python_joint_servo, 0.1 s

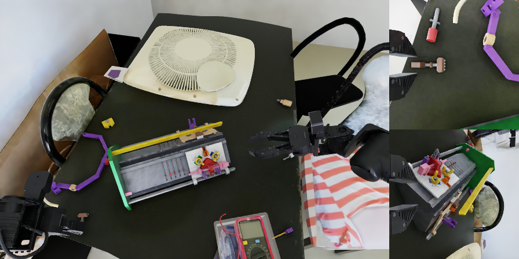R joints -41 -68 59 -94 -54 -2 48, 494 -163 115, 24 87 -42, 96 -26 0, 36. L joints -117 94 -121 -110 135 71 49, 318 413 56, 7 -1 -100, -6 -100 0, 27. Camera 142 78 750, 57 -8 -82, -13 -99 0
right.servo_j([-0.720, -1.184, 1.032, -1.642, -0.942, -0.028, 0.833])
right.gripper.move(0.036)
left.servo_j([-2.046, 1.640, -2.106, -1.912, 2.348, 1.241, 0.849])
left.gripper.move(0.027)

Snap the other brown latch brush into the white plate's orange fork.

right.gripper.move(0.037)
left.servo_j([-2.039, 1.639, -2.116, -1.914, 2.320, 1.223, 0.823])
left.gripper.move(0.029)
